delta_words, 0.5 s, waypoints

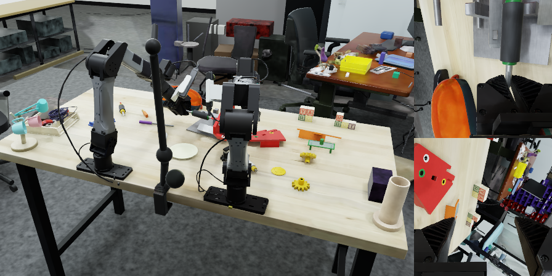R 186 538 1253, 34 52 78, -2 -83 56, 93. L -82 665 1427, 58 76 30, -43 60 -67, 9. Camera 740, 0 49 87, 100 0 0

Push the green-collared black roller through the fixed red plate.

R right 0 tipaway 0 L left 5 down 17 near 6 tipnear 2 ccw 1 tipleft 1 close 9
